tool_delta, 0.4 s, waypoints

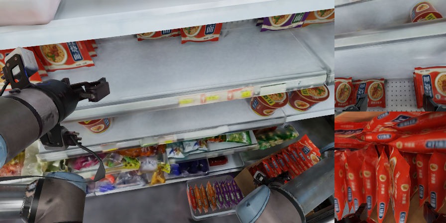R 532 1039 259, 43 72 54, -75 62 -23, 88. L -214 339 315, 5 54 84, -100 1 6, 87. Camera 511, -3 84 55, 100 4 0

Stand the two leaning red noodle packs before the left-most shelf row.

R527496555500504500500
